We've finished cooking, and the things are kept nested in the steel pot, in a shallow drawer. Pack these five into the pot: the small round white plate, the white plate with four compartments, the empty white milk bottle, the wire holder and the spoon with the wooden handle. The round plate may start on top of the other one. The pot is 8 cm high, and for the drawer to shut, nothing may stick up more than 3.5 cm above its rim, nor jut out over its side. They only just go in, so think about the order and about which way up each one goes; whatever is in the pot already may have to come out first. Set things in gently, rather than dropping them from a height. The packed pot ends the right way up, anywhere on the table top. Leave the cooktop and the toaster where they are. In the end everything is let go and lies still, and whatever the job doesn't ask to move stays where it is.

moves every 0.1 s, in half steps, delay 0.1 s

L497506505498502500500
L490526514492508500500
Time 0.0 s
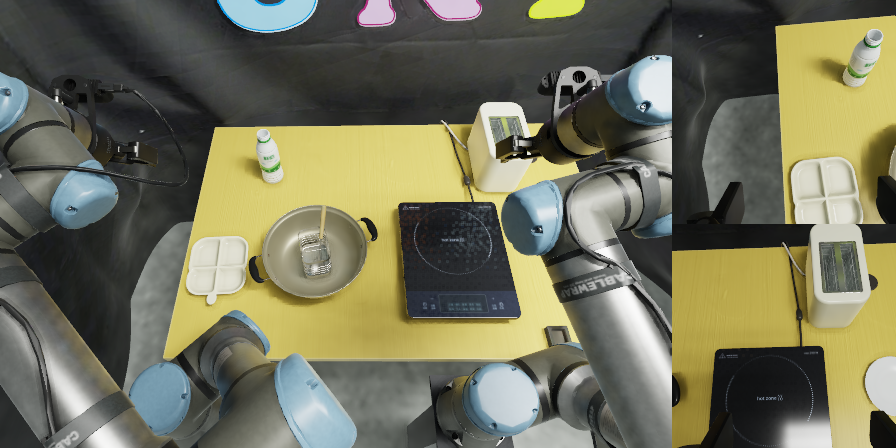C558 R582650373501588548600500497088 L398649377501587549600501496088

L481554528481518497500
L473586542473528495500
L471612550466538494500
L473638554462546491500
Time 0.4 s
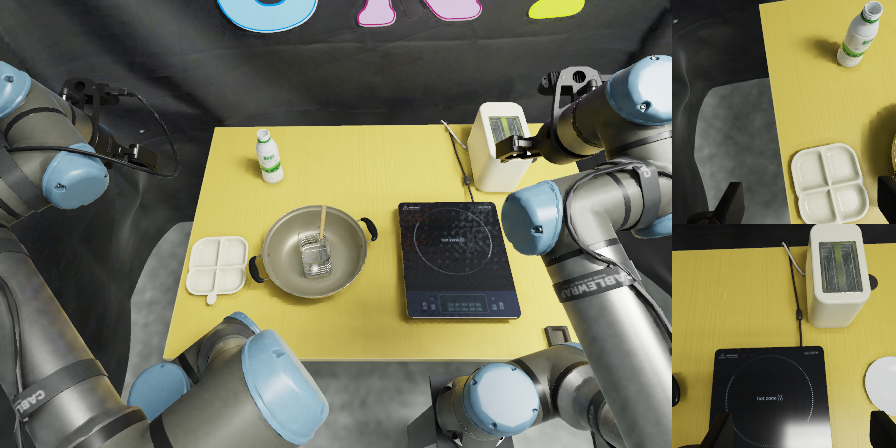C558 R582650373501588548600500497088 L395660382508593537599498484088

L479658553457552490500
L489676549455554488500
L499684539457558486500
L509684527458558483500
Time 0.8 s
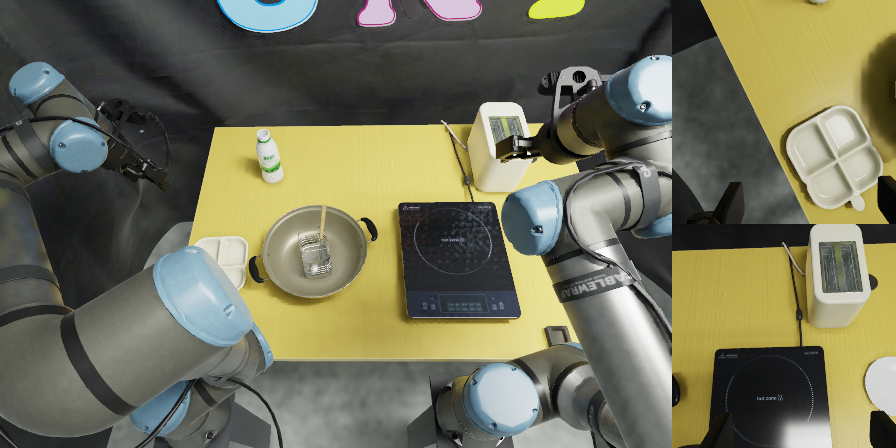C558 R582650373501588548600500497088 L392690391521597507588484456088

L515676515462554481500
L521662504466548482500
L522636498470542483500
L519604492477534488500
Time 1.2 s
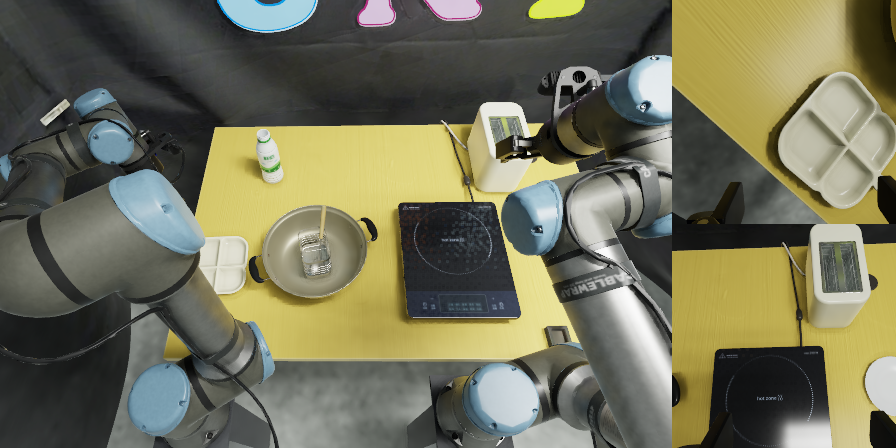C558 R582650373501588548600500497088 L395721393530592475567462436088

L511564496486520492500
L506530497495508497500
L500508500
hold
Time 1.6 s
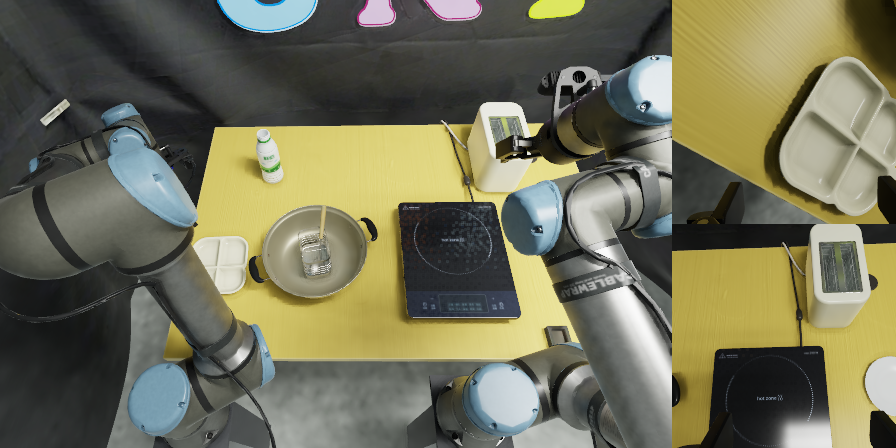C558 R582650373501588548600500497088 L397732393530588464557453432088

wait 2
R502502502498500500500
R506506509493498497500
R514514520485494497500
R522522532477490494500
R536532542469488496500
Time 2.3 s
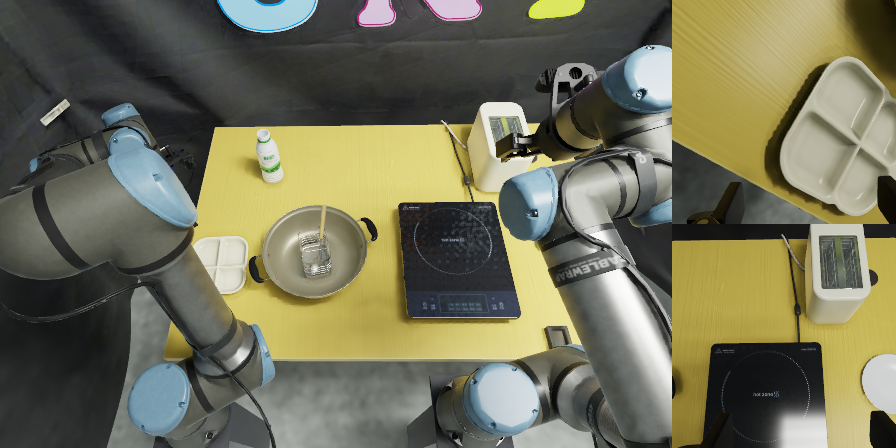C558 R583652375502591542600498499088 L397732393530588464557453432088

R546542550463486499500
R562556558458486504500
R575570561457484510500
R591582562457484518500
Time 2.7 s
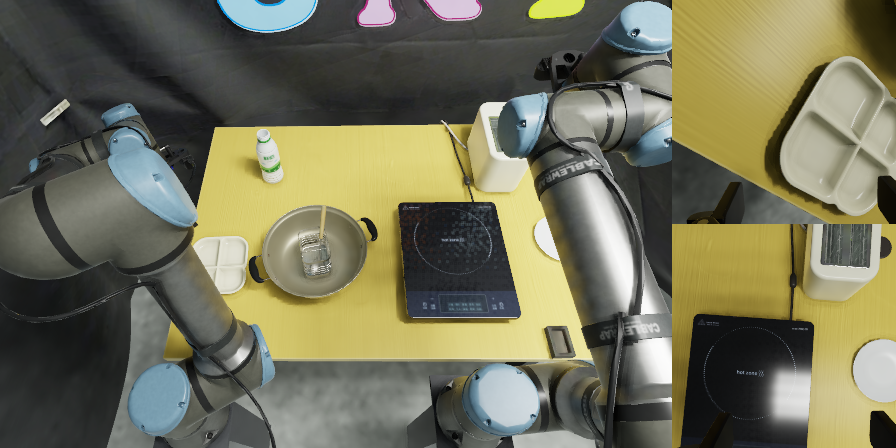C558 R592660384499598520600499508088 L397732393530588464557453432088

R607596559458484526500
R622608554460486534500
R634620544465488541500
R642628530472492546500
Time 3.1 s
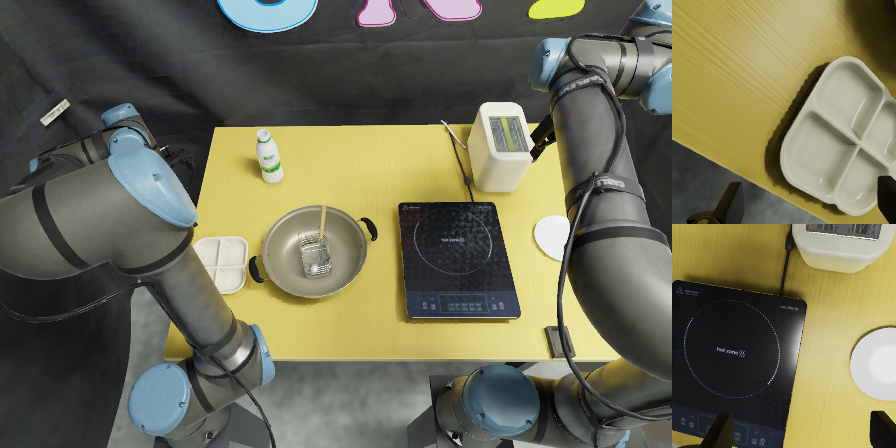C558 R612678395481598493597520516088 L397732393530588464557453432088

R647636515479496551500
R647640501485500552500
R642640488492504552500
R632636477499506549500
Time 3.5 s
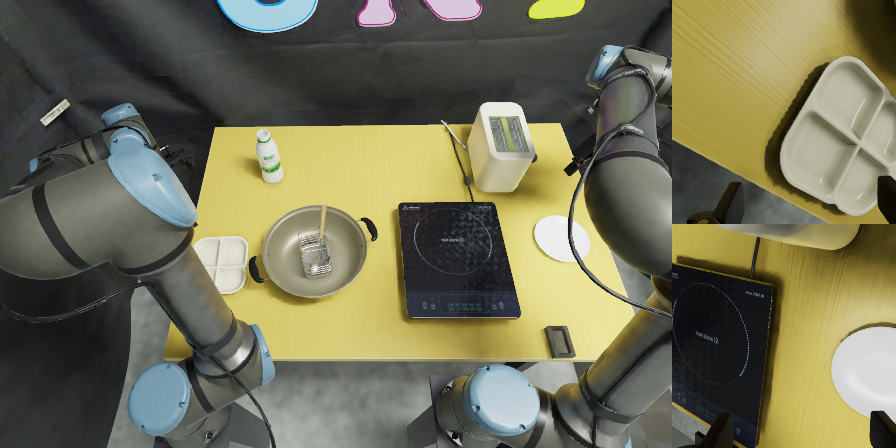C558 R638702397452586480585551513088 L397732393530588464557453432088

R618626468502508544500
R601612465505510538500
R581594466506510529500
R560572472506508523500
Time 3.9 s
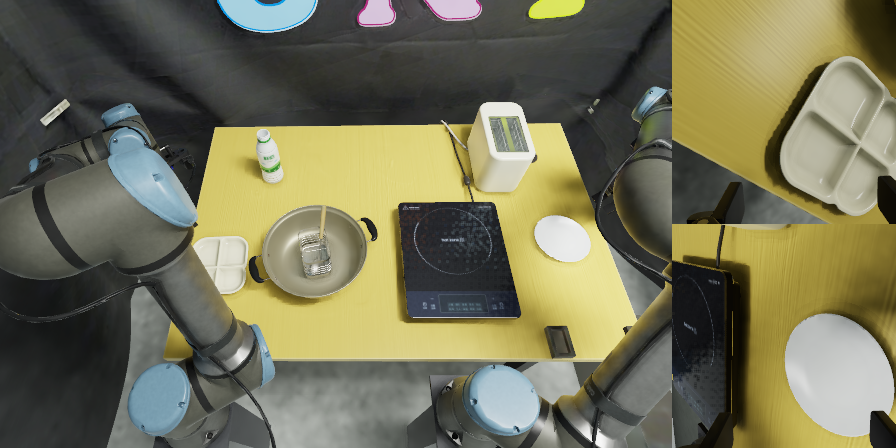C558 R659724391430570484569571510088 L397732393530588464557453432088

R535544481505504513500
R515520491501502506500
R504506499
R502502500
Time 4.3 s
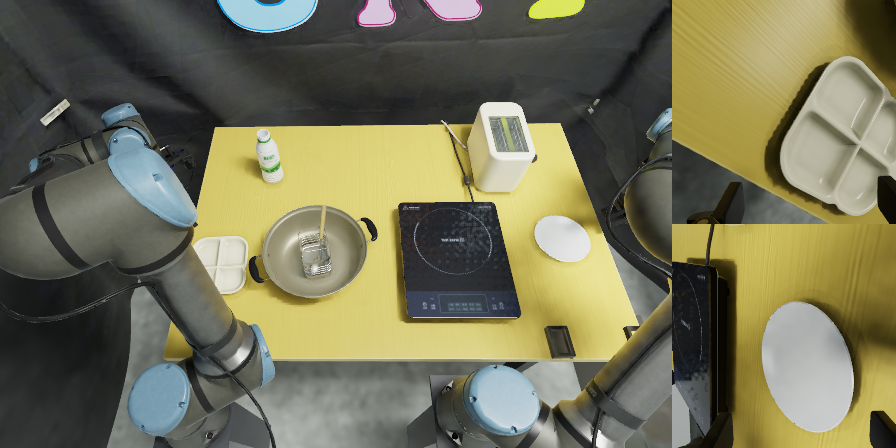C558 R665732388424564488564577510088 L397732393530588464557453432088

hold
hold
hold
R500512500500500500460 L502510500500500500460
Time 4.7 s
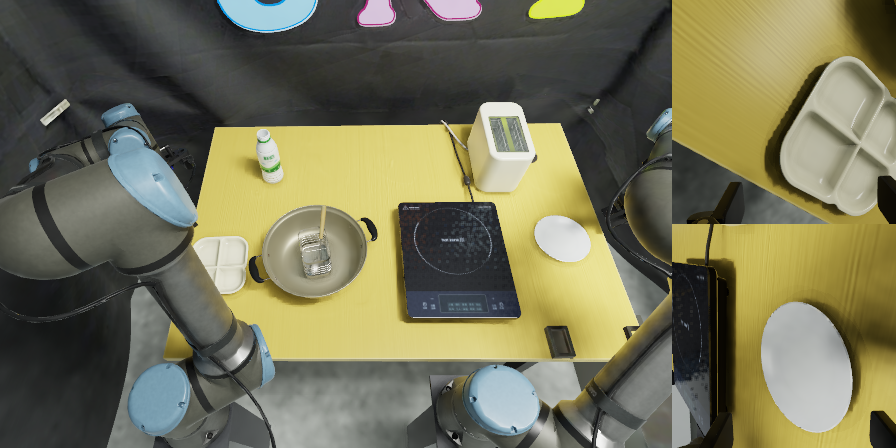C558 R665732388424564488564577510088 L397732393530588464557453432088

R500524502500500500460 L502520498500500500460
R502530502500500500460 L501524496500500498460
R502532502500500500460 L501526496498500498460
R502532502500500500460 L501526496500500500466
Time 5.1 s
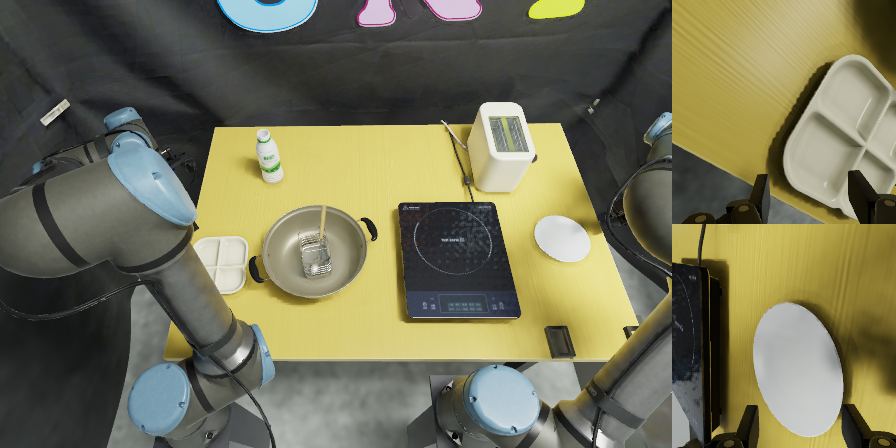C558 R665735389424564488564577510052 L397735392530588464557453432050

R500530500500500500470 L501528496500498500478
R500528500500500500484 L503524493500498500492
R500526500 L501522496
R502526502 L501522496
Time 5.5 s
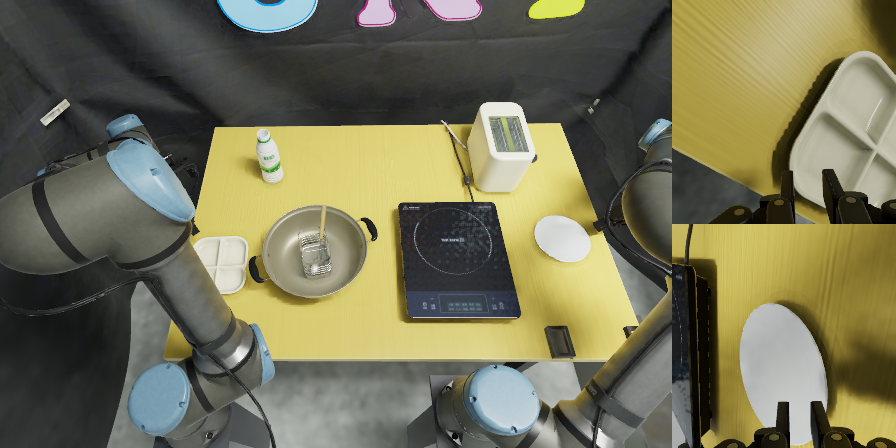C558 R665740389425564488564576510017 L397739391530588465557453433023

R502522502 L502520498
R496518501 L502518498
R492516500 L503516495
R489514498 L503516495
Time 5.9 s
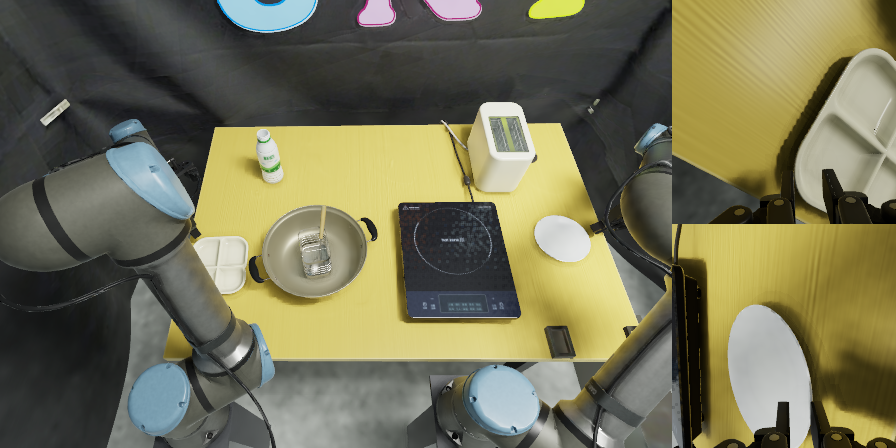C558 R665744389424564488564577510017 L397742391531588465557453433022

R492510501 L503514495
R492508501 L502514498
R494504501 L502510498
R494502501 L504510497
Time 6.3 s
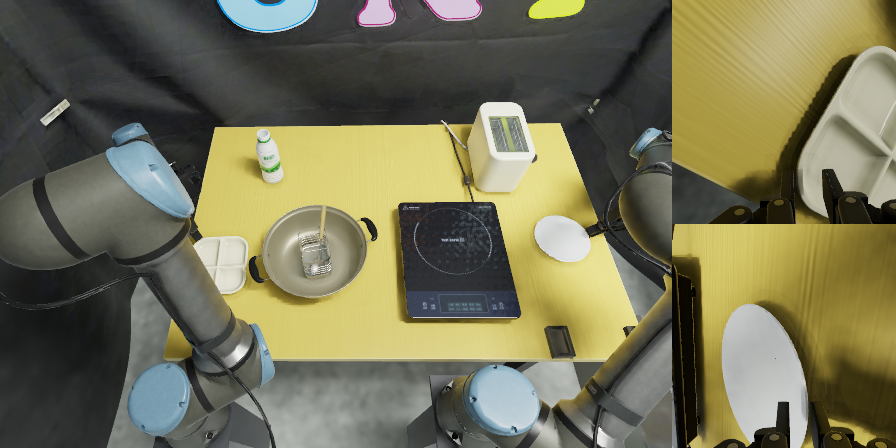C558 R664747388424564488564577510017 L397745390531588465557453433022

R494500501 L504508497
R494502501 L503510495
R494502501 L504510497
R494502503 L503510495
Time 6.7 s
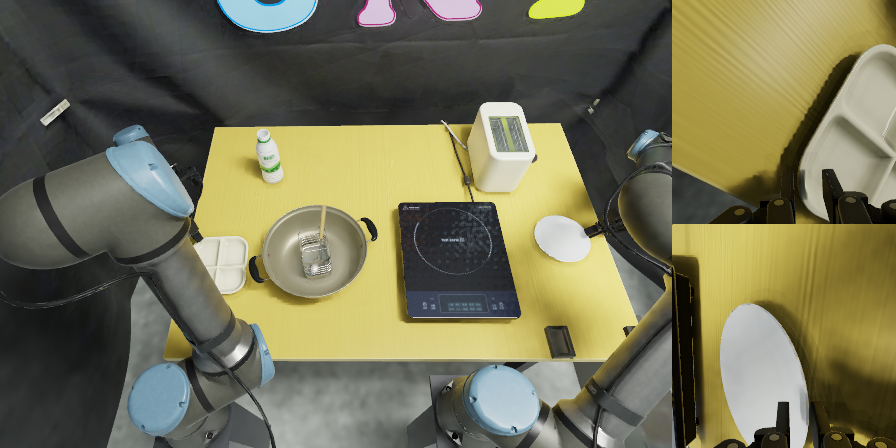C558 R663747388424564488564577510017 L397746390531588465557453433022

R494500501 L504508497
R494500501 L504506497
R496500501 L504506499
R496500503 L504506497
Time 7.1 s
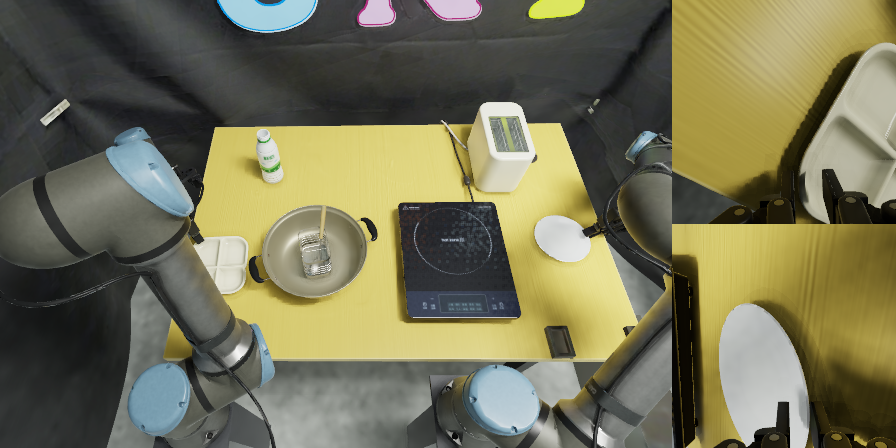C558 R662748388424564488564577510017 L398747389531588465557453433022

L504506497
R498498502 L504506497
R500496502 L504506499
R500496502 L504508497
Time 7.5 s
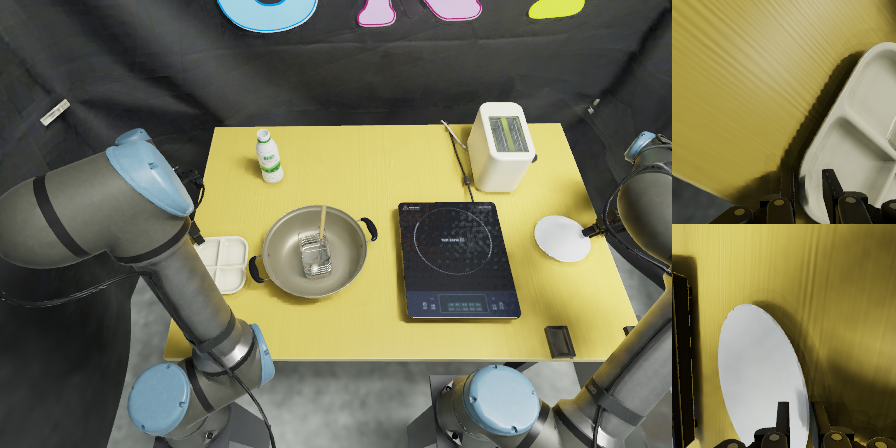C558 R662748388424564488564577510017 L398748389530588465557453433022

L504508497
L504508497
L504506499
L504506499
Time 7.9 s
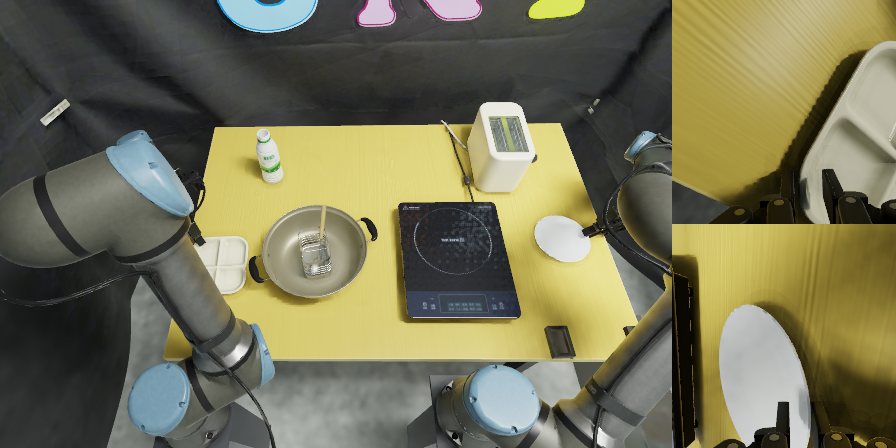C558 R662748388424564488564577510017 L398749388530588465557453433022

L504504499
L504504499
hold
hold
hold
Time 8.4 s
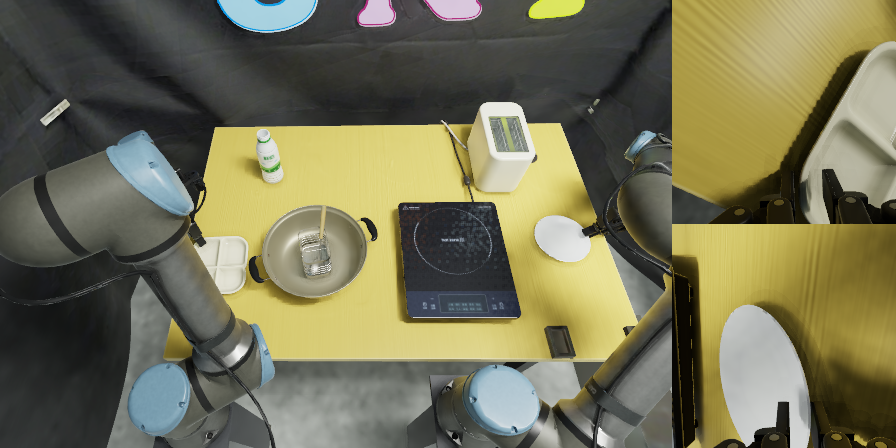C558 R662748388424564488564576510017 L399749388531588465557453433022

hold
hold
R500500500500500500483 L500500500500500500478
R500500500500500502483 L500500500500500500478
R500500500500500500484 L500500500500500500480
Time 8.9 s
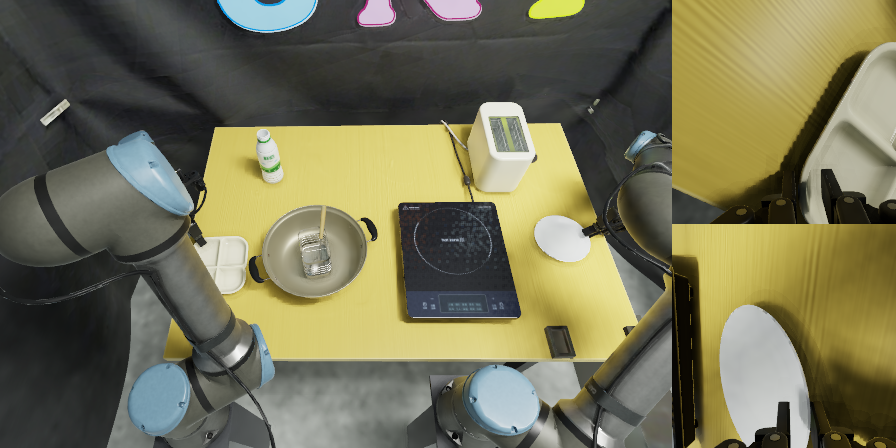C558 R662748388424564488564577510010 L399749388531588464557453433015

L500500500500500500491
R500506498 L500500500500500500491
L500500500500500500491
hold
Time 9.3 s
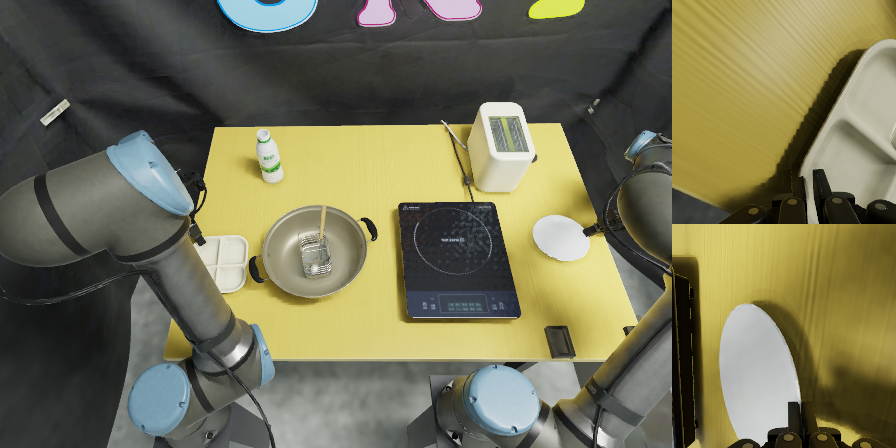C558 R662748388424564488564576510003 L399749388531588464557453433009

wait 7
L499496504
L498484521
L496464545
L495442570
L496424586500500500493
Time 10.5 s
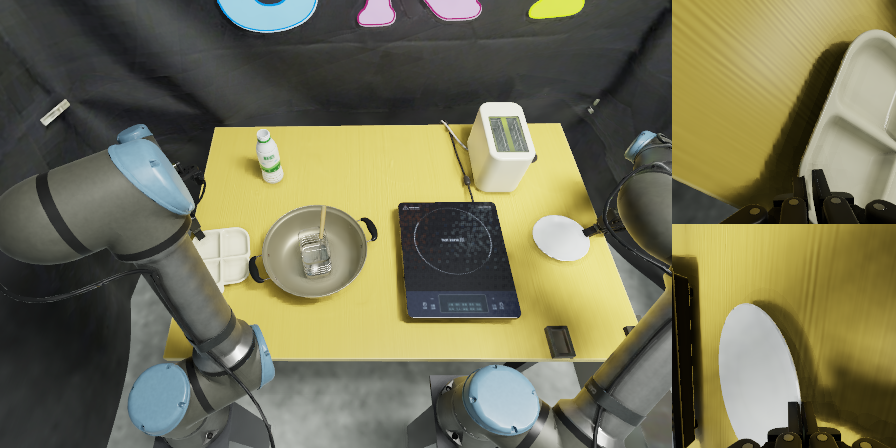C558 R662748388425564488564576510003 L398745393531588464557453433008

L502406599500500498493
L510390606500500498493
L518376607
L525364601
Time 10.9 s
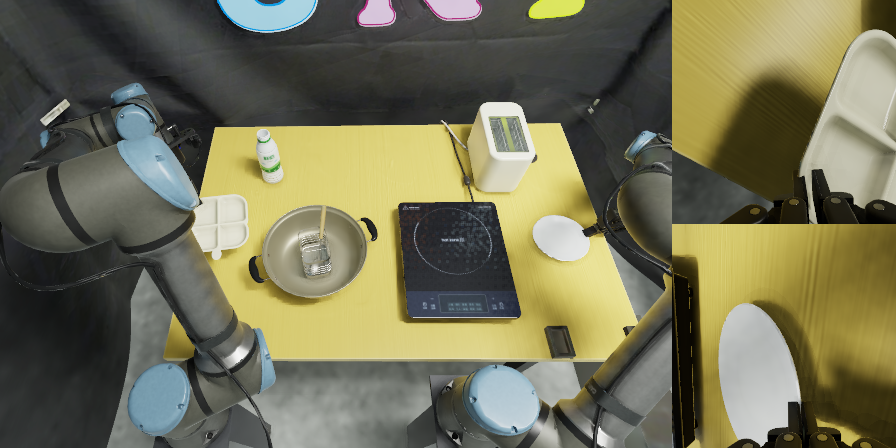C558 R662748388425564488564576510003 L399728411531588464557452433008

L536356593498498500493
L544352581
L551354568
L557358552500500498493
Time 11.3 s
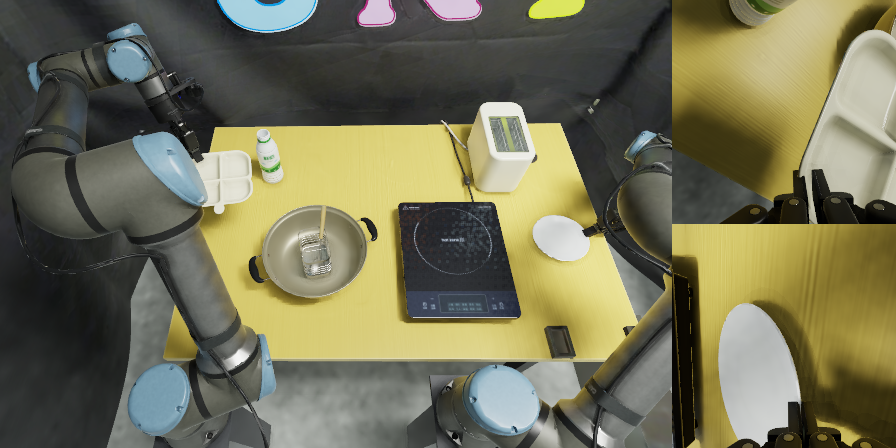C558 R662748388425564488564576510003 L406702427532588463557452434008

L558366538
L555378524
L551396513498500498493
L544416506
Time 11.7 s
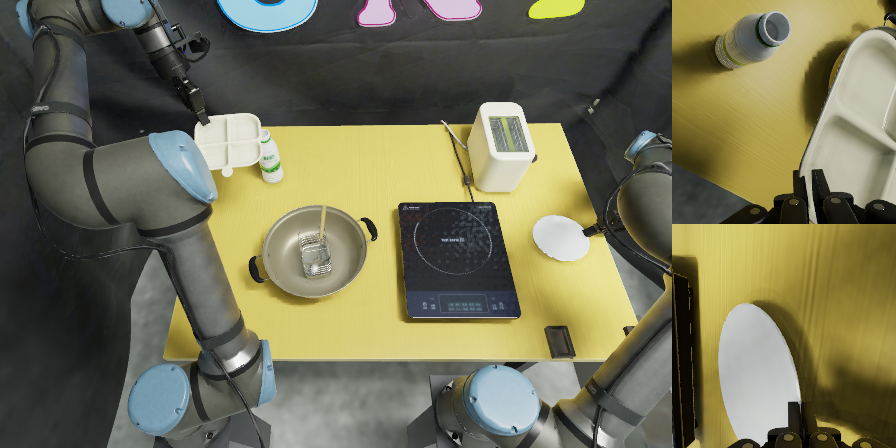C558 R662748388425564488564576510003 L416679434532587463557451434008

L535438502
L520460500
L510482500
L502496500
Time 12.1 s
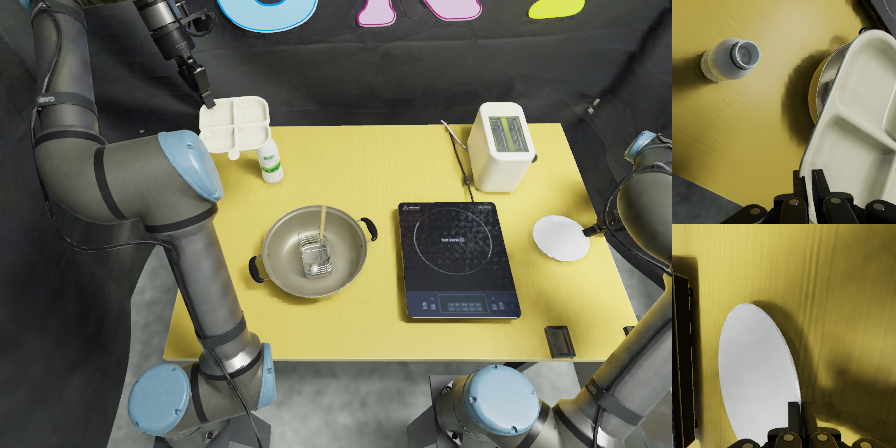C558 R662748388425564488564576510003 L422668434533587462557450435008

hold
hold
L500496500
L500496500
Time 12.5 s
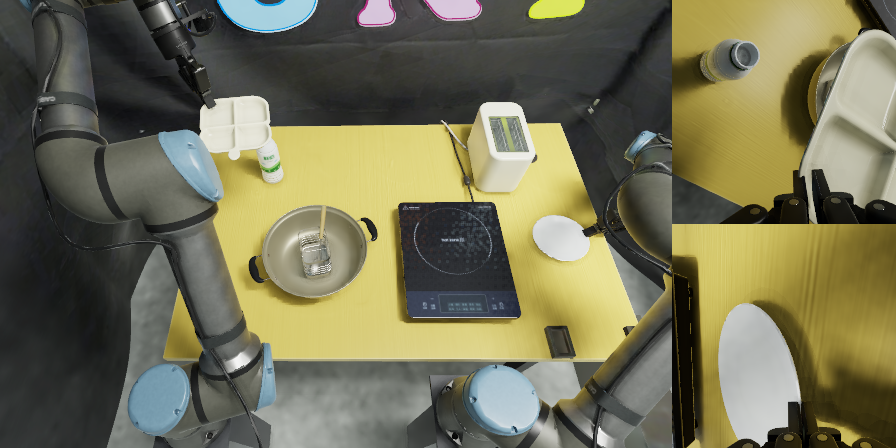C558 R662748388425564488564576510003 L422668434533586462557450435008

hold
hold
hold
L526526521
L601596575502506498493
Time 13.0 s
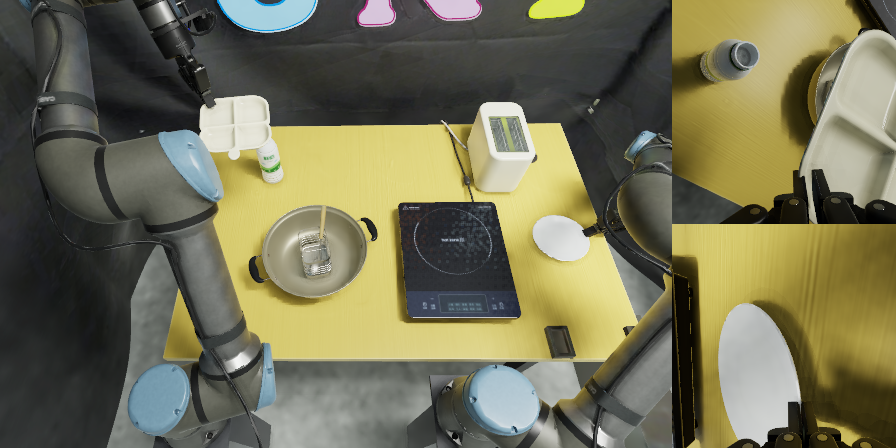C558 R662748388425564488564576510003 L422668434533587462557450435008

L709692628503510495493
L673656596502510498493
L723692582501510496493
L763720558501512494493
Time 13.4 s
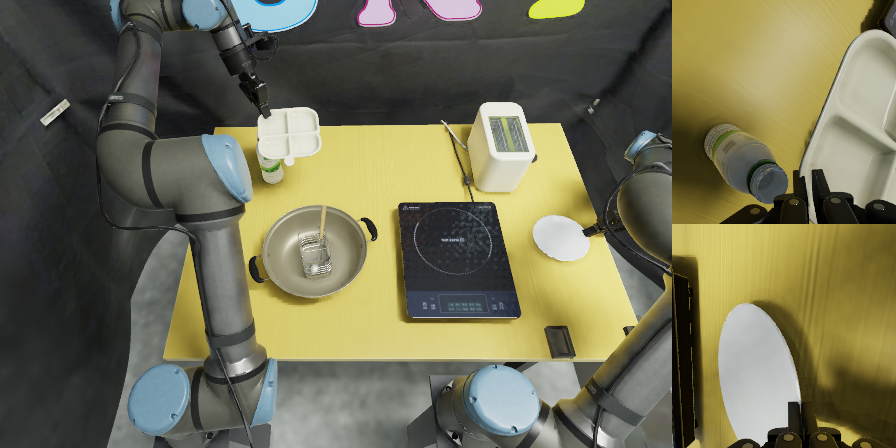C558 R662748388425564488564576510003 L451694451533587462553450431008

L736698545501510494493
L697664508499508496493
L635614495
L615596495
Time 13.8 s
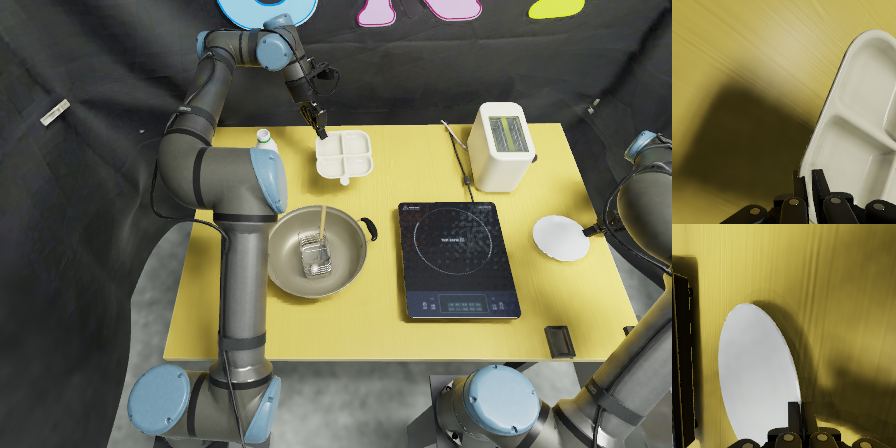C558 R662748388425564488564576510003 L490726458533586461547449428008

L528526497
L498506500
L498504500
L498504500
L498504500
L498504500
hold
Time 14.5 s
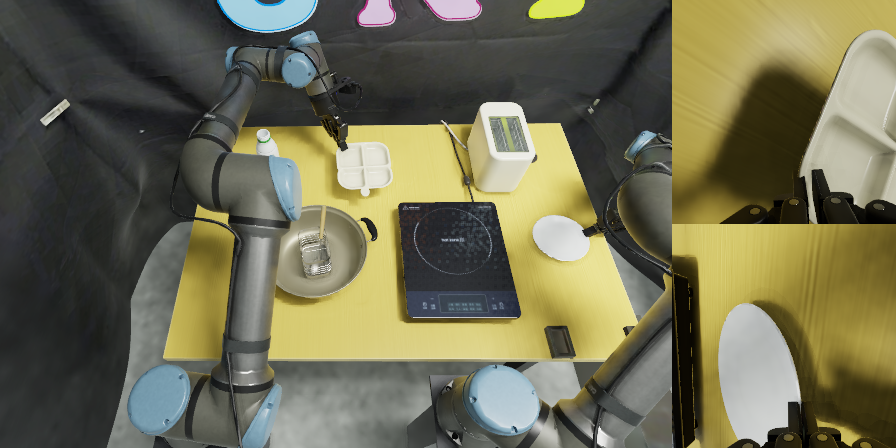C558 R662748388424564488564576510003 L499734457533586460546449428008

hold
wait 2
L500512500
L500524500
L500530500
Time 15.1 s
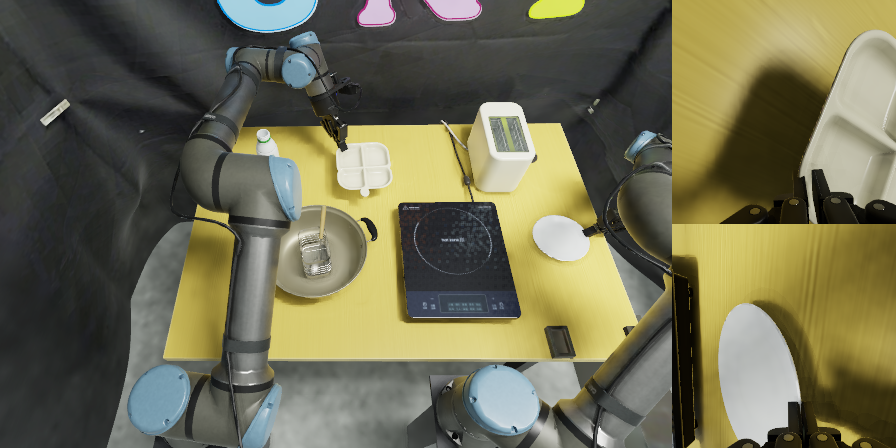C558 R662748388424564488564576510003 L499735457533586460546449428008

L500528498
L500524498498502500493
L500524498
L500520500
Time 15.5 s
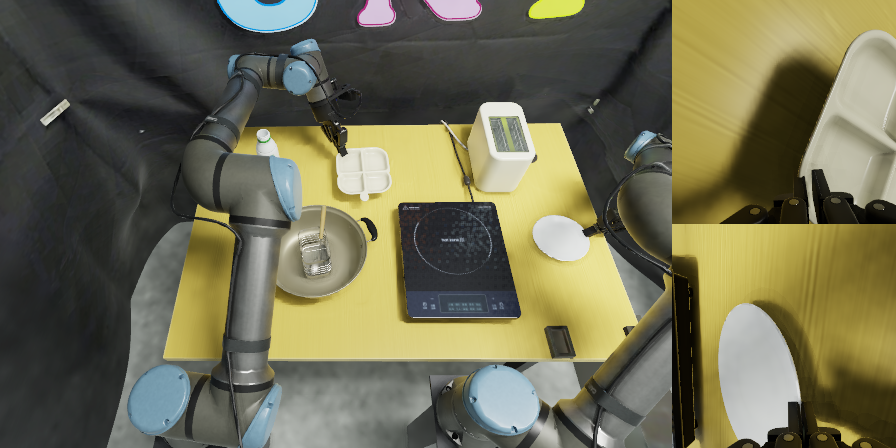C558 R662748388424564488564576510003 L499740457533585460546448428008

L500512500
L500512500
L502514500
L502516500
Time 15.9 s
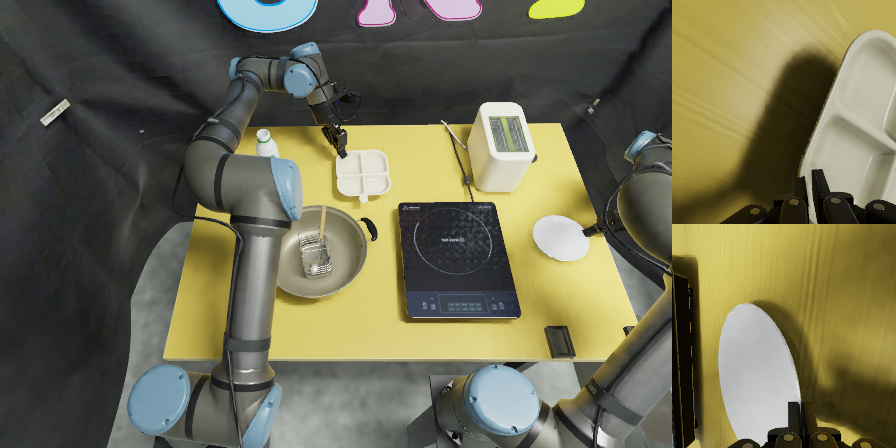C558 R662748388424564488564576510003 L499742457533585459546448428008

L500516500
L500512498
L500512498
L500510500
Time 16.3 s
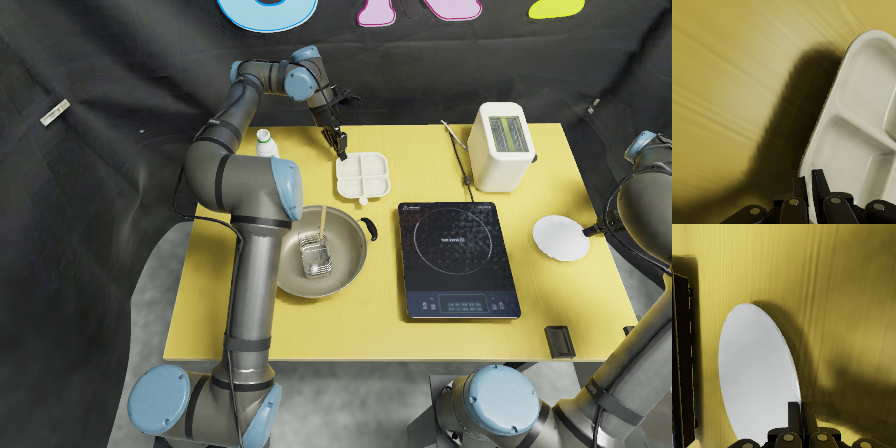C558 R662748388424564488564576510003 L499745457533585459546448428008

L500504502
L500506500
L500506500
L500508500
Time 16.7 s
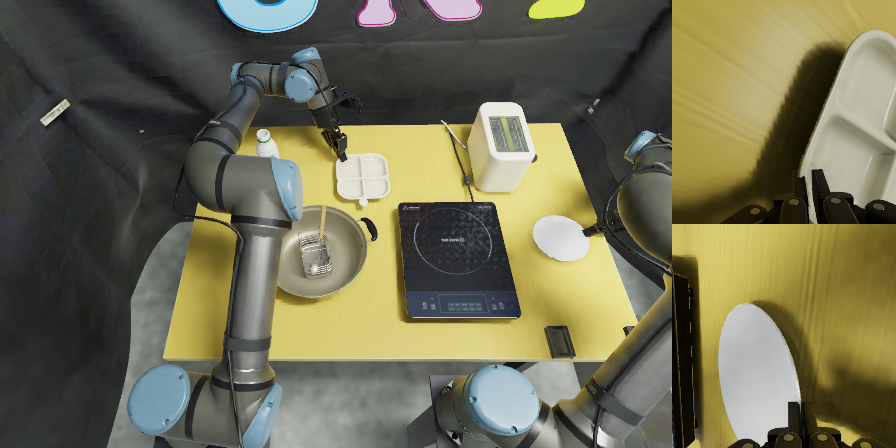C558 R662748388424564488564576510003 L499746457533585459546448428008

L500506500
L500506500
L500506500
L500504500
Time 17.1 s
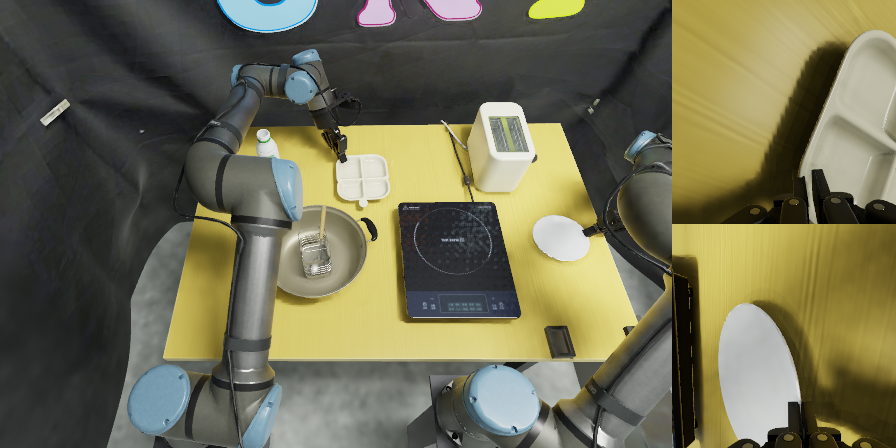C558 R662748388424564488564576510003 L499747457533585459546448428008

L500504500
L500506500
L500506500
L500506500
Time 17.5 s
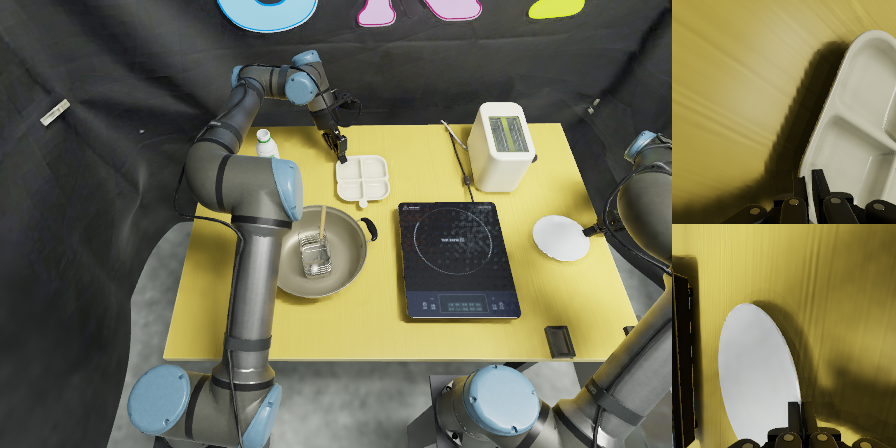C558 R662748388424564488564576510003 L499748457533585459546448428008

L500506500
L500506500
L500506500
L500504500
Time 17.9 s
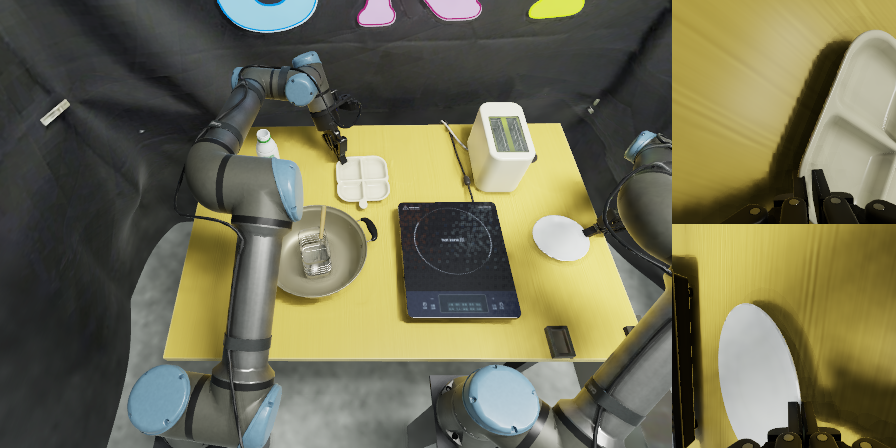C558 R662748388424564488564576510003 L499749457533585459546448428008

hold
hold
hold
hold
L500500500500500500515
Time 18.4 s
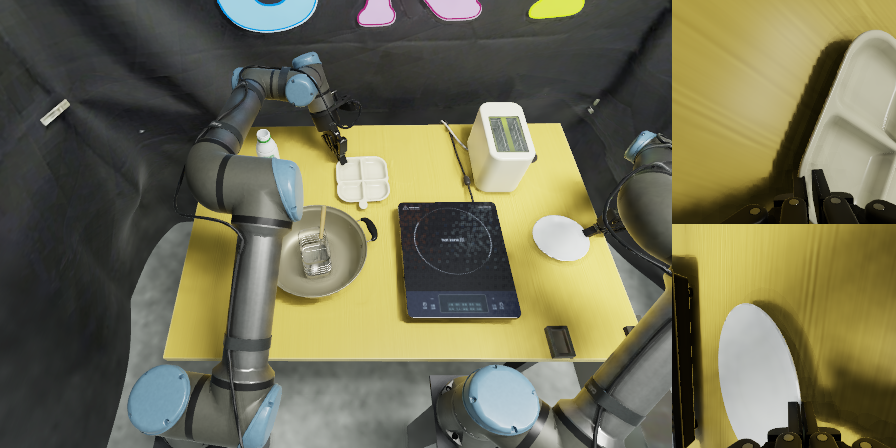C558 R662748388424564488564576510003 L499749457533585459546448428008

L500500500500500500515
L500500500500500500515
hold
hold
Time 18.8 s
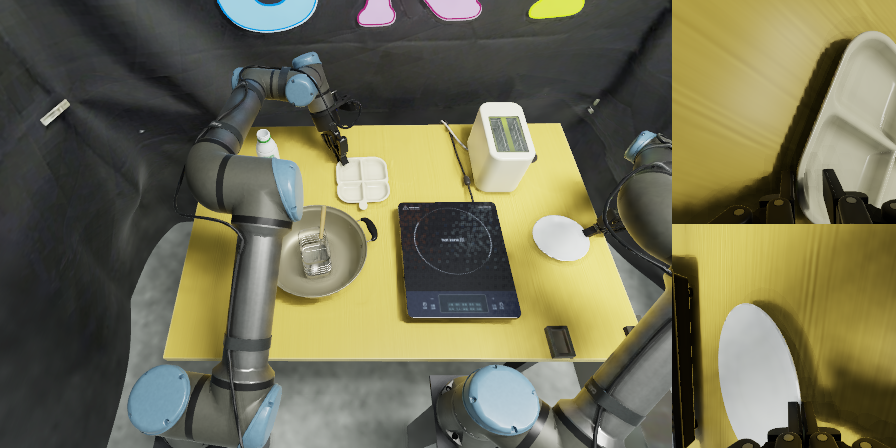C558 R662748388424564488564576510003 L499749457533585459546448428023

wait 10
L497478507
L488426521
L479378528
L480384522
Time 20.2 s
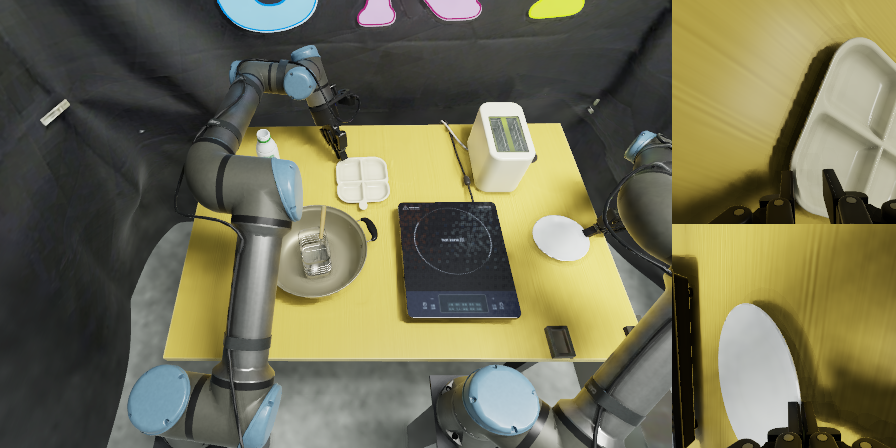C558 R662748388424564488564576510003 L498742459533585459546448428023

L489438508
L498484500
L500500500
hold
